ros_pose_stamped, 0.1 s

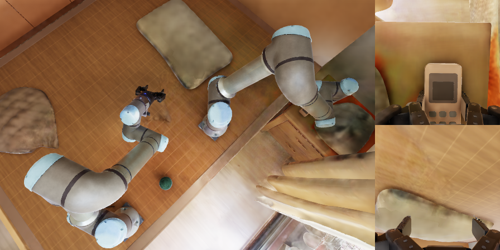R -364 257 146, -32 69 -65, -90 -43 0, 88. L 351 826 13, 0 0 -100, -99 14 0, 51. Camera 77 40 1141, -17 18 -97, 73 68 0
right_pose: {position: {x: -0.3640, y: 0.2568, z: 0.1461}, orientation: {x: -0.768, y: 0.487, z: 0.352, w: 0.223}}
right_gripper: {position: 0.0876}
left_pose: {position: {x: 0.3515, y: 0.8256, z: 0.0132}, orientation: {x: 0.655, y: -0.756, z: -0.001, w: 0.002}}
left_gripper: {position: 0.0510}

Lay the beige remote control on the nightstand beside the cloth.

right_pose: {position: {x: -0.3639, y: 0.2569, z: 0.1459}, orientation: {x: -0.768, y: 0.487, z: 0.351, w: 0.223}}
left_pose: {position: {x: 0.3515, y: 0.8255, z: 0.0132}, orientation: {x: 0.655, y: -0.756, z: -0.001, w: 0.002}}
left_gripper: {position: 0.0873}
